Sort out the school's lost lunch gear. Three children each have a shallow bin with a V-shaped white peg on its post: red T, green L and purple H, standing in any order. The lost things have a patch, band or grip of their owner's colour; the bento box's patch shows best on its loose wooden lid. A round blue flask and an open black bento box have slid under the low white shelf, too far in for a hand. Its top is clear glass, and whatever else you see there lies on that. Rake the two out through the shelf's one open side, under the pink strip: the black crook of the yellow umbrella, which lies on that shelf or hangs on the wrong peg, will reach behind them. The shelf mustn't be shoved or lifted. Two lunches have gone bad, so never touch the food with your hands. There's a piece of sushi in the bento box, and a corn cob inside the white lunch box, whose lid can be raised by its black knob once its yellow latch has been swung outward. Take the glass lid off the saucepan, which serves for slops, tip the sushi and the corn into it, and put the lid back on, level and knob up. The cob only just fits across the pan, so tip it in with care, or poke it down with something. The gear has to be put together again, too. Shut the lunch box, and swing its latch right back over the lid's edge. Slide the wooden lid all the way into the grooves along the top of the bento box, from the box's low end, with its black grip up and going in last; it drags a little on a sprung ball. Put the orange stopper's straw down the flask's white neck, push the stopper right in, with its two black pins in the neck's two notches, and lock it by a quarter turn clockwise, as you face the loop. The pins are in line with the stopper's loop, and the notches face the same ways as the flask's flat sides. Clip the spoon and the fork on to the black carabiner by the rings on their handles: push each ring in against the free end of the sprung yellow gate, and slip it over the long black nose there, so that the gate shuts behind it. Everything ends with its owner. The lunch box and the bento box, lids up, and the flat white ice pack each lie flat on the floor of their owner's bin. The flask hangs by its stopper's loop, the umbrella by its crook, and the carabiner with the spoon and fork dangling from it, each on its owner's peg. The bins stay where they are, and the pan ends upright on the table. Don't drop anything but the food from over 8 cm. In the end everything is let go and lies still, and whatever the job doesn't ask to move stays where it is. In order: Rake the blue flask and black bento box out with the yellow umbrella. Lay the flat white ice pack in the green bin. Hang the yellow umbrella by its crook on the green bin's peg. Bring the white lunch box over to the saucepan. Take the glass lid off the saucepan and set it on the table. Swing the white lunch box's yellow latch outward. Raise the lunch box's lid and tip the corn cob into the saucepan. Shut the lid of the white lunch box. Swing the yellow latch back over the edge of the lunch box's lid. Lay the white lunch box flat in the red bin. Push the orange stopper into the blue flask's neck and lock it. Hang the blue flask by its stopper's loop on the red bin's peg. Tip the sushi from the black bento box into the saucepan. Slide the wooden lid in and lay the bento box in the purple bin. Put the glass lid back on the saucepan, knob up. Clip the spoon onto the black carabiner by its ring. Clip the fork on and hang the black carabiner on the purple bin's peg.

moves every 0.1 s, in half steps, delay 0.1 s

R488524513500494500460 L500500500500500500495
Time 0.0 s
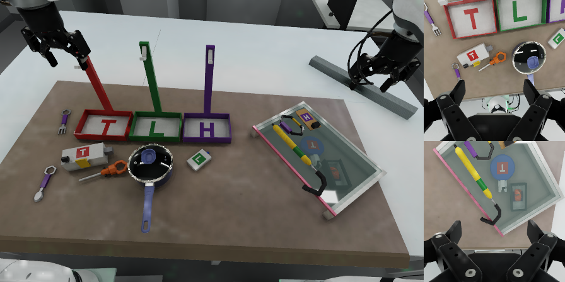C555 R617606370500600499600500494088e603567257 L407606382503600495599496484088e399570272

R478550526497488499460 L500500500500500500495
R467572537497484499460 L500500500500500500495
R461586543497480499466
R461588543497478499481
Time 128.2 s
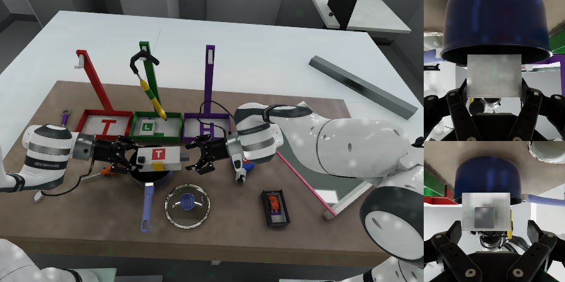C555 R482679354408540494507500400088e585576279 L448682355590544506494500600073e389569266

R457524522
R461522522
R461522520
R461522520
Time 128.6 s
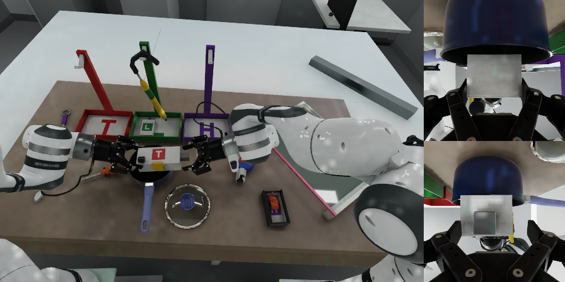C555 R480681354408540494506499400088e583577280 L448682355590544506494500600073e389569266

R462520519
R464520519
R467518520
R469516519
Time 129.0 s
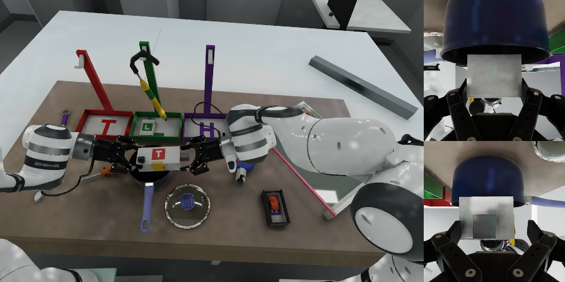C555 R478682354408540494506499400088e582578281 L448682355590544506494500600073e389569266

R471516518
R471516518
R471516518
R473514513
R477514512 L506502500
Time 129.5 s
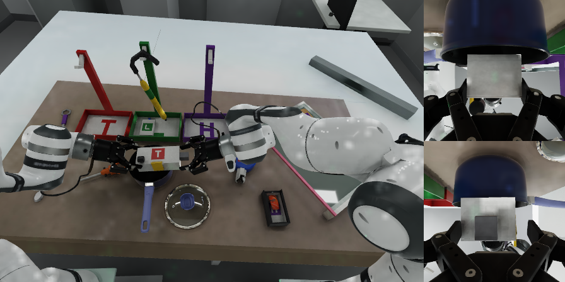C555 R477682355408539495506499400088e582578282 L448682355590544506494500600073e389569266

R482514509 L504502500
R495508509
R503502507
R506496504
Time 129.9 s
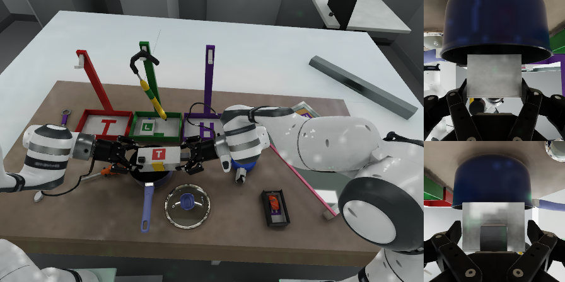C555 R473684356408539494506500400088e580580285 L448682355590544505494499600073e389569266

R509492501
R508492499
R508494499
R507494497
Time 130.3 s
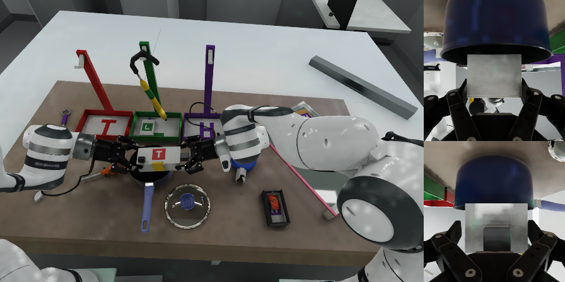C555 R473684357408539495506500400088e580581285 L448682355590544505494499600073e389569266

R507494495
R504494494
R504494494
R503496492
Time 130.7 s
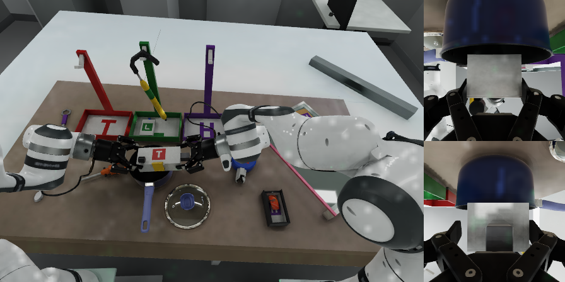C555 R474684357408539495506501400088e580581285 L448682355590544505494499600073e389569266

R503498492
R505500491
R503502492
R502502495
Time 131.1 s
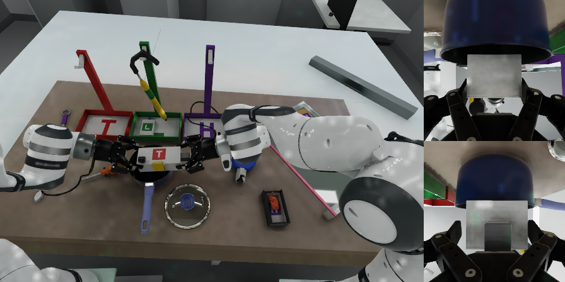C555 R474684357408539495506501400088e580580285 L448682355590544505494499600073e389569266

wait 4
R494500502
R490500502
R490502502
R488502503
R488502503
R488502503
R488502503
R488502503
R488502503
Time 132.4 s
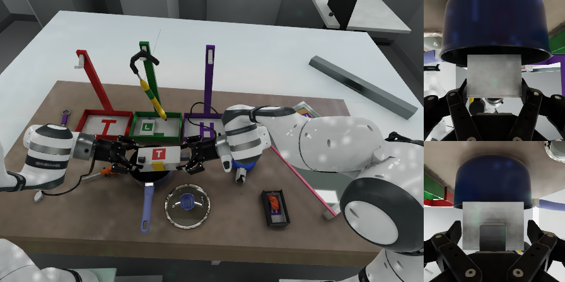C555 R474684356408539495506500400088e580580284 L448682355590544505494500600073e390569267

R490502506
R492504507
R495504509
R497506508
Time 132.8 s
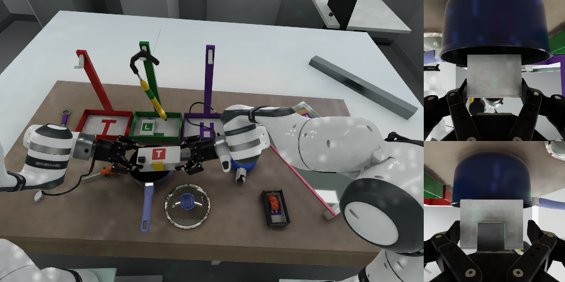C555 R473683355408538495506501400088e580580284 L448682355590544505494500600073e390569267

R498508505
R498508505
R500506504
R499504503
